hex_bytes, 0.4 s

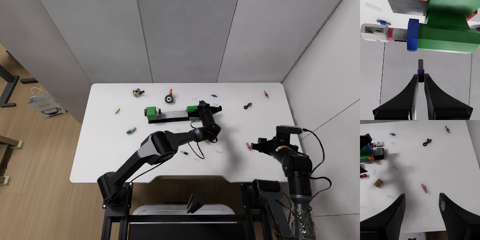R 347 756 296, 2 77 63, 100 2 -5, 50. L 113 876 546, -11 41 91, -98 10 -16, 9. Camera 1012, 0 89 46, 100 0 0

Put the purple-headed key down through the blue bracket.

80080080080080080081687179480585D7C389EFFF
